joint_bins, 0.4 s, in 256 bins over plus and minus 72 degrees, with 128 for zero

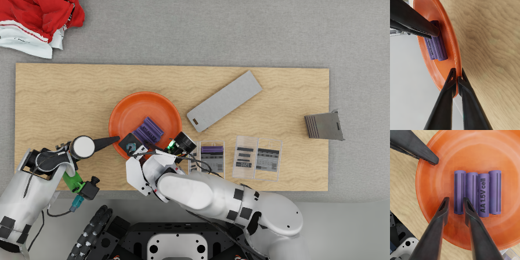R joints -50 -6 75 9 42 -26 51, 252 80 84, 38 43 -82, 74 -67 0, 18. L joints -24 44 -36 10 68 -5 -45, 257 143 72, 31 -77 -56, -23 51 -83, 4. Camera 287 7 830, 0 -4 -100, 4 -100 4

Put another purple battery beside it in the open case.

126 137 127 144 129 134 123 104 128 128 128 128 128 128 128 0
